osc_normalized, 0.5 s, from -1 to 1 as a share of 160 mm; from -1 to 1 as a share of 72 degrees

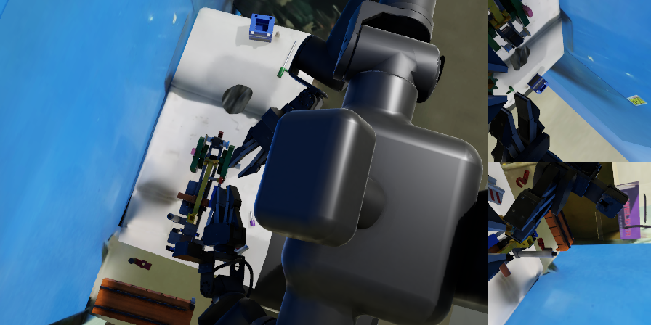R 190 -64 190, 47 80 -37, 85 -52 -3, 24. L 199 -1 174, 28 -95 -16, -70 -31 65, 25. Camera 124 99 1150, 6 -18 -98, -95 -32 0

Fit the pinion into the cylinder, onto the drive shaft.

[-0.126, 0.067, -0.134, 0.139, 0.330, -0.022, 0.56, -0.001, 0.019, -0.035, -0.044, 0.082, -0.027, 1.00]
